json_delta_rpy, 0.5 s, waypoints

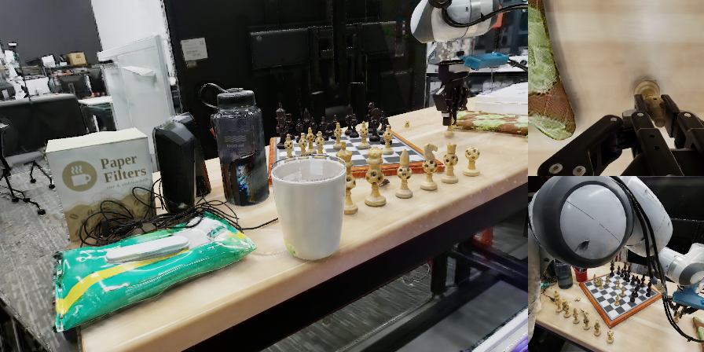R 505 -357 46, -1 0 -100, 0 100 0, 20. Camera -72 584 266, 83 -46 -33, -51 -85 -9

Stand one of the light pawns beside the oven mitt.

{"arm": {"position": {"x": 3.3, "y": -2.5, "z": -1.6}, "rotation": {"roll": -0.3, "pitch": -0.4, "yaw": 0.1}, "grip": 0.00}}
